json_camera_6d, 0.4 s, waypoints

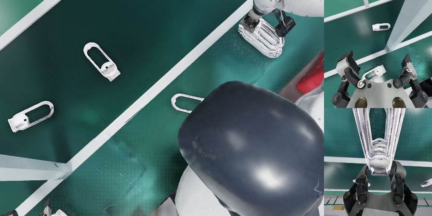R 326 -310 1347, -1 18 98, -67 73 -14, 62. L -387 288 1075, -31 -64 70, 92 -38 5, 121. Camera 1370, 0 -18 -98
{"right": {"position": [0.326, -0.310, 1.347], "rotation": [0.742, 0.660, -0.117, -0.670, 0.728, -0.143], "gripper": 0.062}, "left": {"position": [-0.387, 0.288, 1.075], "rotation": [-0.235, -0.664, -0.710, 0.922, -0.384, 0.053], "gripper": 0.121}}

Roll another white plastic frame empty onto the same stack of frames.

{"right": {"position": [0.329, -0.308, 1.360], "rotation": [0.740, 0.662, -0.121, -0.673, 0.726, -0.139], "gripper": 0.044}, "left": {"position": [-0.387, 0.288, 1.075], "rotation": [-0.235, -0.664, -0.710, 0.922, -0.384, 0.053], "gripper": 0.121}}
